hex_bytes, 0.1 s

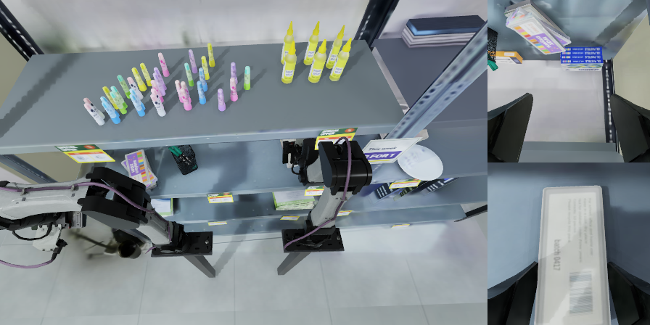R 211 855 581, -13 43 89, 99 0 14, 77. L -508 653 287, -2 89 46, -100 0 -5, 87. Camera 880, 0 85 52, 100 1 0

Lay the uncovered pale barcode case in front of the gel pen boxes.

85D8037D880080080048D800800800800800800000
